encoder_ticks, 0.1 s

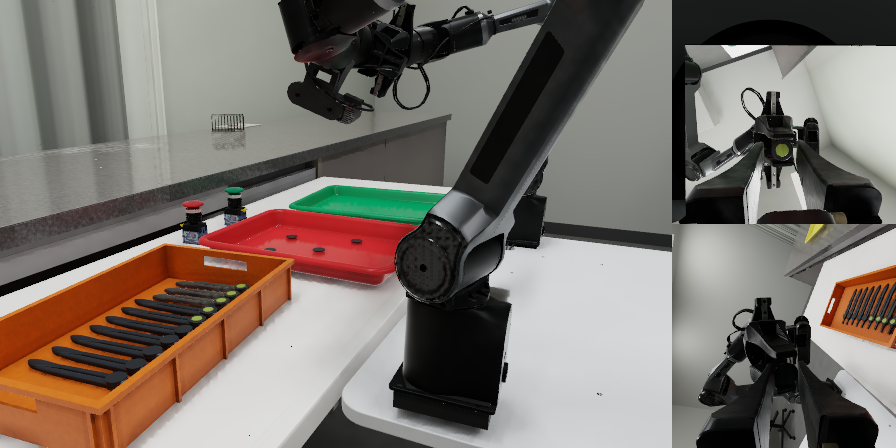R joints 22 69 -47 92 59 -34, 193 -9 323, 13 98 -12, 36 -16 -92, 20. L joints -17 68 -41 -90 63 -53, 189 22 320, 12 -98 -16, 93 5 36, 31. Camera -89 745 293, 39 -88 -27, -91 -41 0
2299,2833,1512,3099,2721,1664,20,1854,2822,1585,1023,2763,1444,31

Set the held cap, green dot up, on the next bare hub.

2299,2833,1512,3099,2721,1664,15,1834,2825,1580,1013,2735,1443,32
